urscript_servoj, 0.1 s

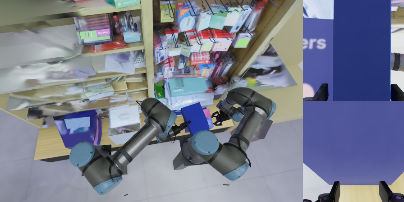R joints -136 -186 -67 -53 120 214, 339 -630 344, 2 73 -68, 100 -1 1, 60. L joints -139 -185 -81 -92 -69 92, 291 -387 486, 37 -93 4, -5 2 100, 88. Camera -154 -39 1804, 47 -2 -88, -9 -100 -2
servoj([-2.3661, -3.2416, -1.1751, -0.9256, 2.0998, 3.7397]) # right
rq_move(80) # right
servoj([-2.4198, -3.2287, -1.4210, -1.6100, -1.1998, 1.5970]) # left
rq_move(0) # left

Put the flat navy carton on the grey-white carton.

servoj([-2.4072, -3.2272, -1.4012, -1.6318, -1.1641, 1.5943]) # left
